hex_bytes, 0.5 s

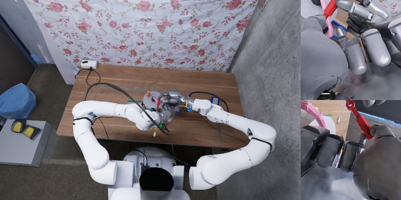R 77 938 551, -90 17 -40, 25 -54 -80, 12, tips -54 -152 226, -53 -172 228, -21 -142 134, -1 -145 130, 17 -145 120. L 82 945 499, -20 33 92, 96 26 11, 25, tips -76 149 215, -75 184 215, -35 150 115, -15 151 116, 7 157 113. Camera 1264, 2 86 51, 100 -2 0

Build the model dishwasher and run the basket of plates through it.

800800800800800800FFF8008008008008008008008008008008008008008008008047FD7A7807808803B50800800800800800800800800800800800800800800800
